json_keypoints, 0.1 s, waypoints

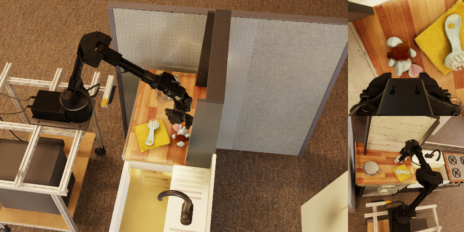R 359 -33 70, 4 6 -100, -97 26 -3, 42. Camera 449 -798 1209, -8 57 -82, 99 15 0
{"arm": {"points": [353.6, -40.7, 189.8, 388.6, -41.0, 71.0, 329.0, -25.0, 69.4]}}

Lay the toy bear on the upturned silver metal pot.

{"arm": {"points": [362.2, -36.4, 190.2, 395.4, -42.3, 70.9, 335.3, -26.8, 69.6]}}
